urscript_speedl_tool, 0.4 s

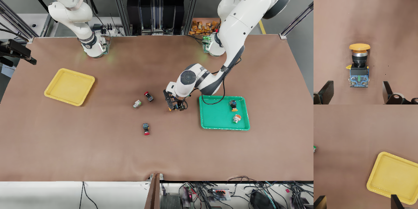R -511 403 312, 3 100 9, -100 3 -7, 84. L 130 857 314, -1 100 0, -32 0 95, 67. Camera 939, -2 94 34, 100 2 0

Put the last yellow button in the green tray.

speedl(in_tool([0.000, 0.000, 0.000, 0.00, 0.00, 0.00]), a=5) # right
rq_move(0) # right
speedl(in_tool([-0.002, -0.002, 0.067, 0.01, 0.00, 0.04]), a=5) # left
rq_move(50) # left
